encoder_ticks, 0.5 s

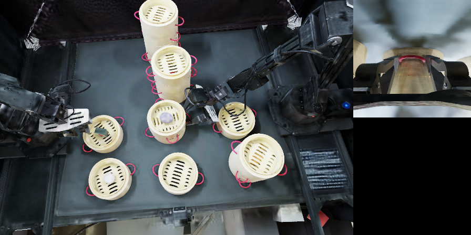R joints -12 13 50 -46 -31 24, 4 -51 28, -21 76 -62, -96 -27 0, 41. L joints -14 -35 61 1 58 -111, -41 310 84, -1 -9 -100, -10 99 -9, 32. Camera -290 -3 778, 37 -2 -93, -8 -100 -2
1909,2193,2620,1528,1697,2319,41,1892,1652,2747,2062,2708,784,32

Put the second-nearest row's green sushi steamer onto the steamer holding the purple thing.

1909,2193,2620,1528,1697,2319,0,1889,1656,2755,2062,2706,780,32
